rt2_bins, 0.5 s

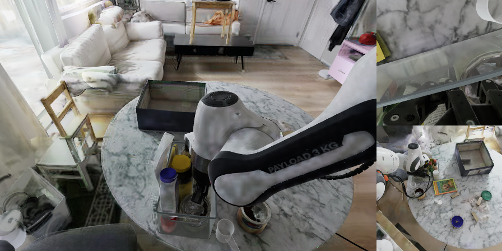R 581 200 61, 0 0 -100, -46 89 0, 25. Camera 369 454 597, 59 -51 -63, -63 -78 5

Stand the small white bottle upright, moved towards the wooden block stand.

0 129 128 189 128 128 128 171
